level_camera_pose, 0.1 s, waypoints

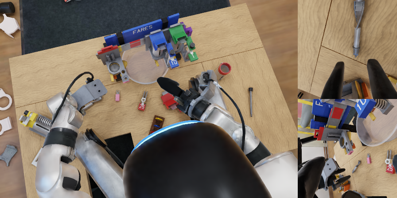R 53 596 168, -65 44 62, 48 87 -12, 85. L -226 716 133, -9 99 13, 57 16 -81, 31. Camera 942, 0 97 22, 100 0 0
R513649292435544562548587488085 L443679283491599513557516419031

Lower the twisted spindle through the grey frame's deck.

R513649292436545562549586489085 L444679283492599513556515419032
